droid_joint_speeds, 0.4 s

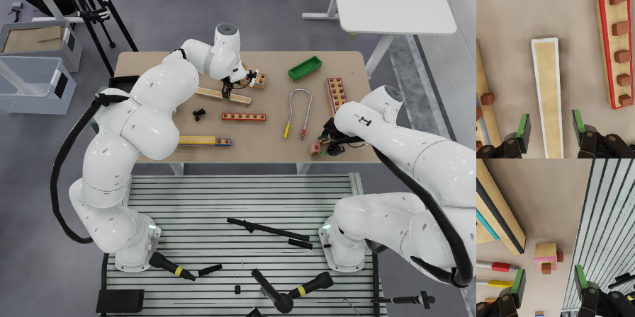R joints 6 -36 -3 -169 25 130 75, 304 -328 60, -2 35 -94, -100 -5 0, 60. L joints -51 31 21 -94 -10 123 78, 575 45 43, 0 1 -100, -97 24 0, 53. Camera -192 -1 1043, 41 1 -91, 0 -100 -1

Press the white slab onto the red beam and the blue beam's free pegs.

[0.00, 0.00, 0.00, 0.00, 0.00, 0.00, 0.00, 0.26, 0.01, 0.05, -0.02, -0.03, -0.02, 0.08, 0.01, 0.35]
